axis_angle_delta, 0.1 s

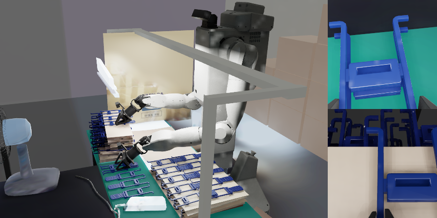R 605 -221 178, 77 -8 -64, -10 -100 0, 7. L 666 47 30, 80 -9 -59, -11 -99 0, 60. Camera 950 1645 960, -31 -89 -34, -94 33 0

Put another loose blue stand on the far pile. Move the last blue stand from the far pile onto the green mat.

right rotation: 0.04 0.58 -0.81 0.2; gripper: 2.0
left gripper: 7.5
